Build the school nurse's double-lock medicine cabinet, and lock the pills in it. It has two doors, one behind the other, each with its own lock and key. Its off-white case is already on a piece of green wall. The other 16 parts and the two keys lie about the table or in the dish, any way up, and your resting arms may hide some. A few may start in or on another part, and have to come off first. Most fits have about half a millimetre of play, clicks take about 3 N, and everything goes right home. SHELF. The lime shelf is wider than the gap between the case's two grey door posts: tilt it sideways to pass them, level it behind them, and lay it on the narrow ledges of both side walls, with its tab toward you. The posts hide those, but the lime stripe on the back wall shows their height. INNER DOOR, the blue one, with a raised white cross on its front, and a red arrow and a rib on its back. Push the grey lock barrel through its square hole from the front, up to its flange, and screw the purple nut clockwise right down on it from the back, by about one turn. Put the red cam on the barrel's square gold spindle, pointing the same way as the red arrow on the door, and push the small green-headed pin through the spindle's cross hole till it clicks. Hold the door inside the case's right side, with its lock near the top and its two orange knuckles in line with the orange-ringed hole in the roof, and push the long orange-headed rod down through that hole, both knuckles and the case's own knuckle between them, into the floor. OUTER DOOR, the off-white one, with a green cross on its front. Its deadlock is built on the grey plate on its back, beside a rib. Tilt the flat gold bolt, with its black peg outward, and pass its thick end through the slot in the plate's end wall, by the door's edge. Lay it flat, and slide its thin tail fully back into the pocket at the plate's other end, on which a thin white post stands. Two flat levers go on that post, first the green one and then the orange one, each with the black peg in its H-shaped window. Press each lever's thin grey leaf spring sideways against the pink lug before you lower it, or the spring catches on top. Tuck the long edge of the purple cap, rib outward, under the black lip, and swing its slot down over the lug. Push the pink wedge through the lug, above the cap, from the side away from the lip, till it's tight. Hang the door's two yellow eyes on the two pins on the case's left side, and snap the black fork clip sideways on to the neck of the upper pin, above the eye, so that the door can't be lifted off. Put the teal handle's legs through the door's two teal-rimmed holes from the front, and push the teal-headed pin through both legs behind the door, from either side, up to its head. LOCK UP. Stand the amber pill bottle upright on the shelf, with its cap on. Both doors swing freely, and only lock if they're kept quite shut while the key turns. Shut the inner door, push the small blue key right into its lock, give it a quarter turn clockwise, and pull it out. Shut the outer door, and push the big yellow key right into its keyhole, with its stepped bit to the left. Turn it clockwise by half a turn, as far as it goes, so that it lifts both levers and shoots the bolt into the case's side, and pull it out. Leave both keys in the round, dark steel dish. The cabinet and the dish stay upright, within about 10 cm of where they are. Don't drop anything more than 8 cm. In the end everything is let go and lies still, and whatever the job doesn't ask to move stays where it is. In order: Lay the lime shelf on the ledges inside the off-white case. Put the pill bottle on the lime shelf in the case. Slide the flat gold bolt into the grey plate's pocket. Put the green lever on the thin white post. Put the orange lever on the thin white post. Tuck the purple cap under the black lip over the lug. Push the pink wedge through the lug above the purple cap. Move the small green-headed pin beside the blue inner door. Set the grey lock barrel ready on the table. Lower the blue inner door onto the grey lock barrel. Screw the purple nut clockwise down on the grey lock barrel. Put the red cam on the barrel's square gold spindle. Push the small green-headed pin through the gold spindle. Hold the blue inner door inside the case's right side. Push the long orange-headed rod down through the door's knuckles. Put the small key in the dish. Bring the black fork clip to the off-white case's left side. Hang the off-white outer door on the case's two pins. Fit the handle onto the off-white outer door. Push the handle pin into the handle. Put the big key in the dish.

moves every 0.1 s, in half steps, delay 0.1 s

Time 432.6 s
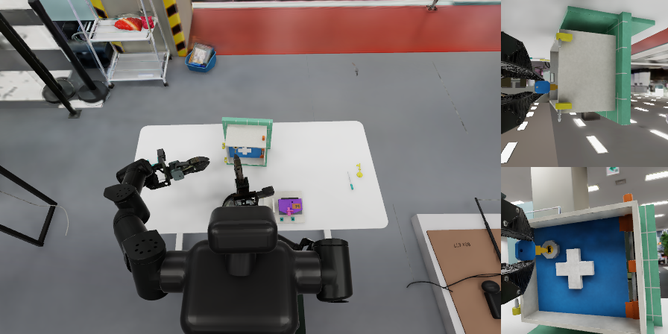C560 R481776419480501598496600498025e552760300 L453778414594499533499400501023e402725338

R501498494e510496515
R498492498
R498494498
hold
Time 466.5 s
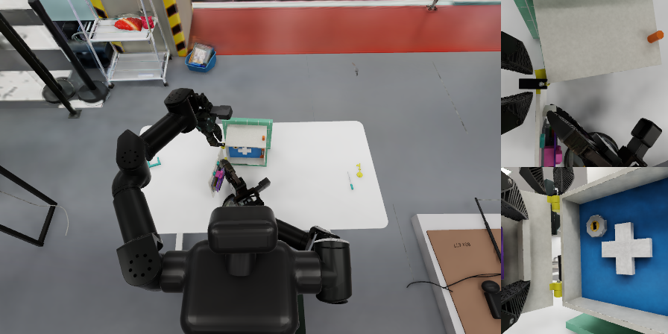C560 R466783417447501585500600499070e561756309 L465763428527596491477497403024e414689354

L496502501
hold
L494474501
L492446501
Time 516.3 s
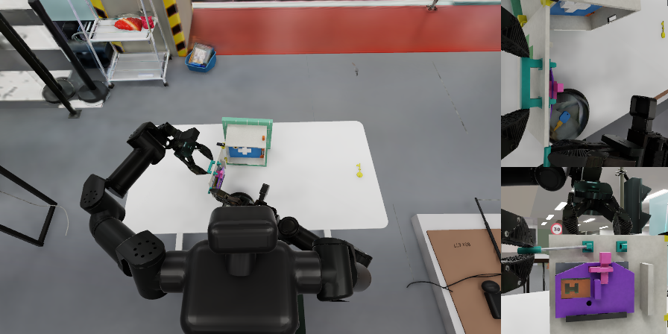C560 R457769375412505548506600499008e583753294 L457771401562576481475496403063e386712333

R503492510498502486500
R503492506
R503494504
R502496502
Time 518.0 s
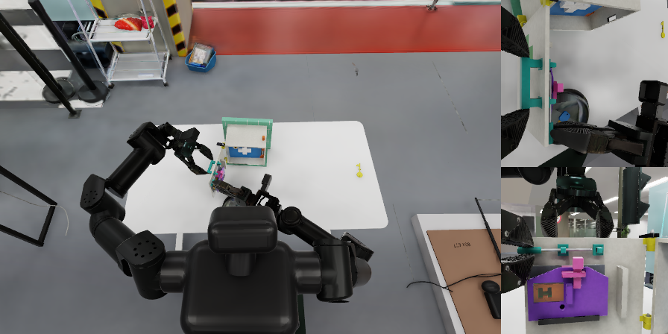C560 R460768384413509549510600498008e583752299 L457770401562576481475496403063e386712333

R504502512505500523500
R504502514505502523500
R504502514506502525500
R504504512506500525500
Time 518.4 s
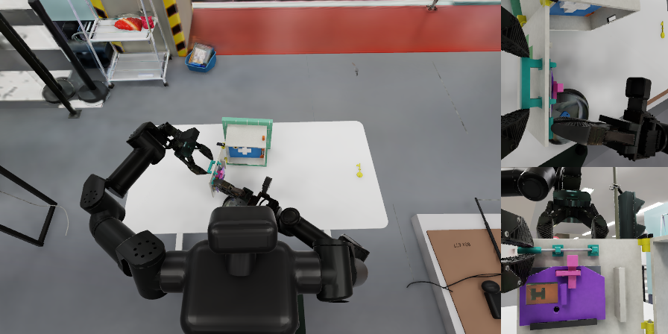C560 R460768385413492549493600502008e580753299 L457770401562576481475496403063e386712333

R504504514504500512500
R504504516
R504500516496500488500
R504500518493500479500
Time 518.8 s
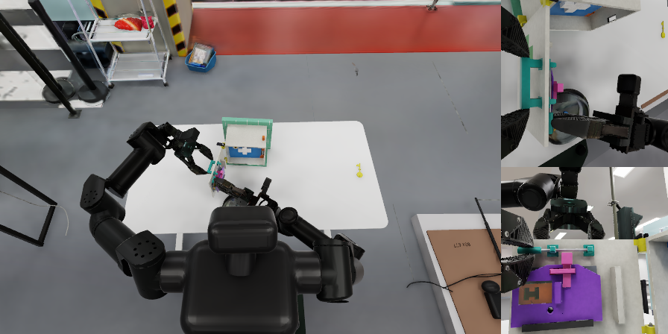C560 R460768387414486548486599504008e578754301 L457771401562576481475496403063e386712333

R506500515494502475500
R506500511494502475500e512494500
R508500511496502486500
R508500511
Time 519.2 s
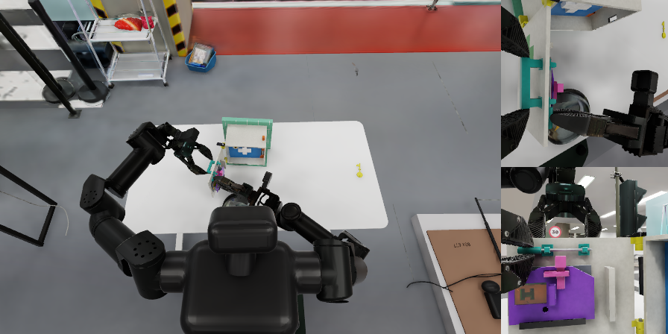C560 R460768389412502548502600499008e581753302 L457771402562576481475496403063e386712333

R508500511
R508500511
R508500511
R508500511
R508500511
R508502511
R508502511
R508500511
R508500511
R508502511
R508502511
R505500505500502500490
R502500500
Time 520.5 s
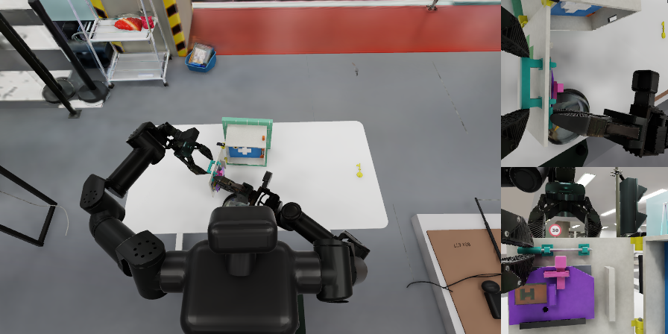C560 R460768389412503548503600499008e581753301 L457770402562576481475496403063e386712333

R502500500500500500514
R500500502500500500512
R500500502500500500510
hold
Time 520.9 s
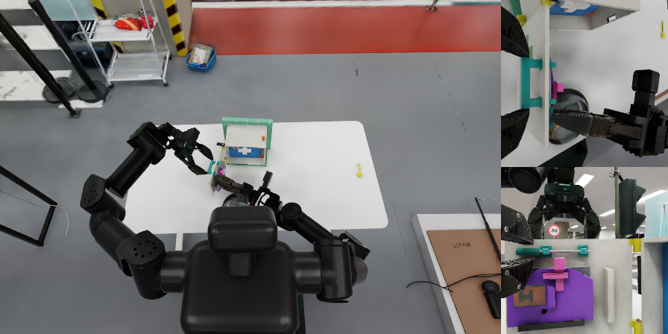C560 R461768389413503549503600499017e581752301 L457771401562576481475496403063e387712333

R500504498
R500504498
R500504498
R500504498
R500504498
R522504487
R545502474
R563500475499500496518
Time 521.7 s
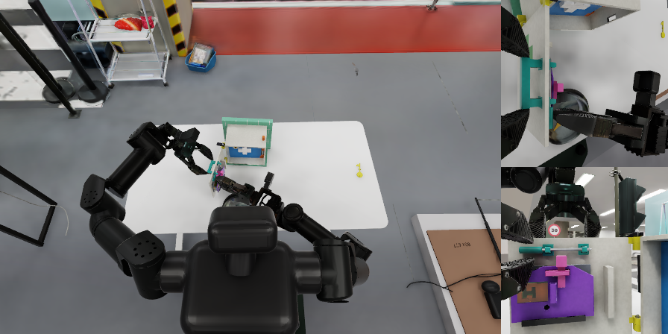C560 R464769387413503549503600499019e583752300 L457771401562576481475496403063e387712333

R566494481501500494517
R541494492501500496513
R539500503501500492505
R554504511500500486500
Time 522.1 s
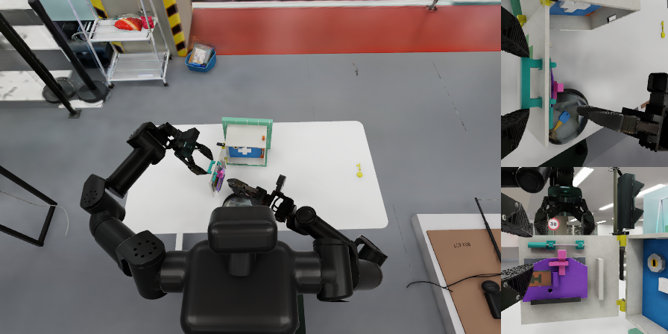C560 R475770384413508549508600498035e593747296 L457771401562576481475496403063e387712333

R571506518499502482500
R540498511501500490500
R540498511503500490500e517486494
R554504513500500484500e525478492
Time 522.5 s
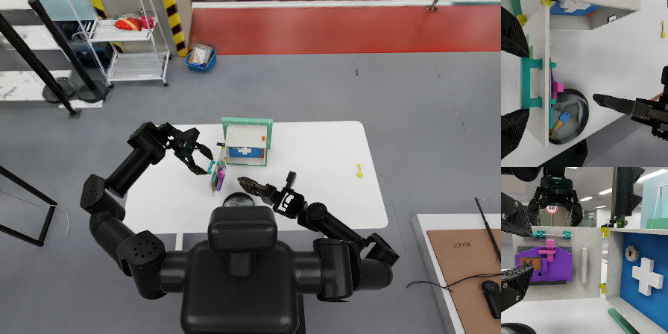C560 R486772387415517549518598497036e600741295 L457771401562576481475496403063e386712333

R571506520499502480500
R542498512501502490500
R540498513503502490500 L510500497500488500490
R554506513500500486500 L517500494500478500490
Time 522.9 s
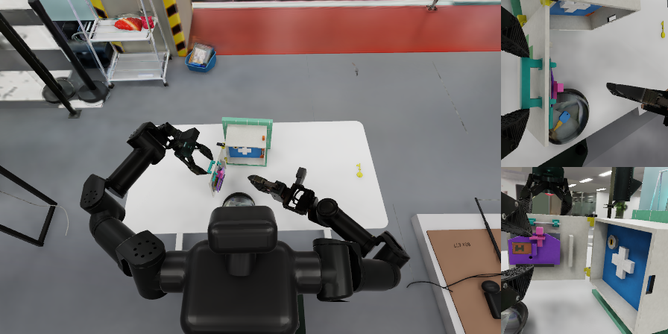C560 R497774390418527550529596496036e605736295 L458771401563576482477496403063e386712332

R569508519499500482500 L521500491500478500490
R544502514500502488500 L513500494500486500490
R542502512500502488500 L516500496500486500490
R554506513500500484500 L522500495500480500490
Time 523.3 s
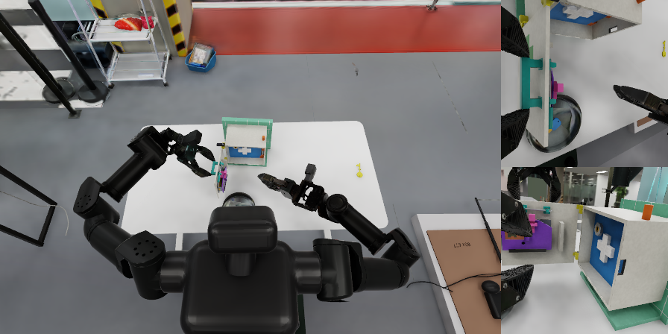C560 R508777392422536551539592495036e610730295 L461770400564576490490495401063e383712328

R570506521501502482500 L523500495500476500490
R544502514501502490500 L516500496502486500490
R542504512500500488500 L516500498502486500490
R557508514500500484500 L520500499500480500490
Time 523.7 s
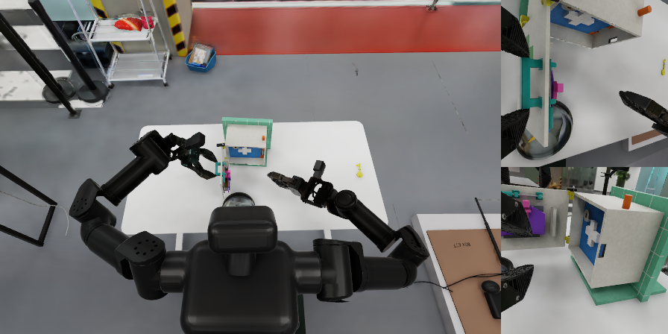C560 R519779395426544551548587494036e613725295 L465771399565576499504496400063e381712326

R572508522499502482500 L524500499500478500490
R544504512500502488500 L514500500500486500490
R544502514500502488500e504492497 L514500500500486500490
R557508514500500484500e506490499 L520500501500478500490
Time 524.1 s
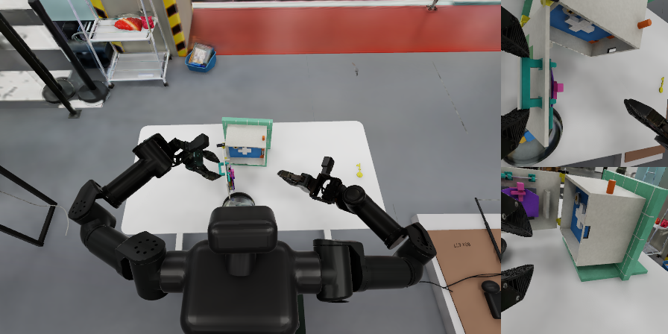C560 R531781397432553551558581493036e616720296 L468771399565576507517495401063e380713325

R570508523499502482500 L522500501500476500490
R544504514500502488500 L514500502500486500490
R544502514500502488500 L514500502500486500490
R557508514500500484500 L521500503500480500490
